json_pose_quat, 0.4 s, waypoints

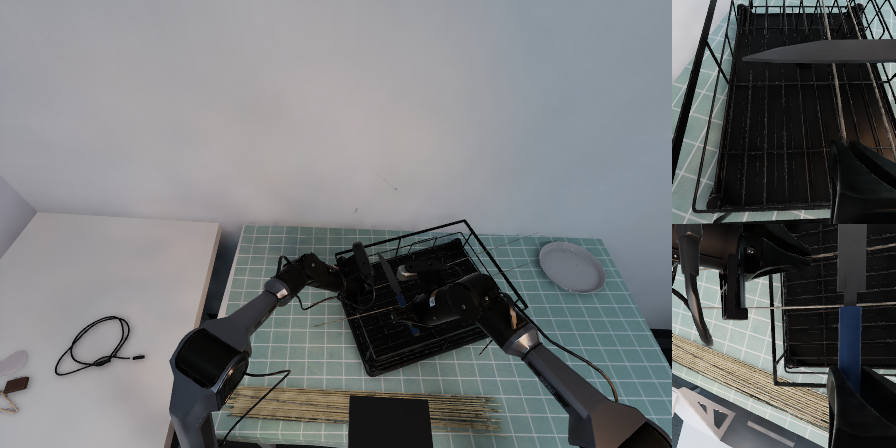R 279 -88 222, 23 30 -93, 31 -93 -22, 15. L 376 -5 157, 23 -67 -70, -95 -32 0, 3. Camera -50 53 925, 63 4 -77, 6 -100 0
{"right": {"position": [0.279, -0.088, 0.222], "rotation": [0.134, -0.972, -0.139, -0.135], "gripper": 0.015}, "left": {"position": [0.376, -0.005, 0.157], "rotation": [0.225, 0.750, -0.537, 0.314], "gripper": 0.003}}

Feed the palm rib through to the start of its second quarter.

{"right": {"position": [0.288, -0.075, 0.214], "rotation": [0.133, -0.972, -0.138, -0.138], "gripper": 0.000}, "left": {"position": [0.376, -0.003, 0.184], "rotation": [0.246, 0.742, -0.528, 0.333], "gripper": 0.000}}
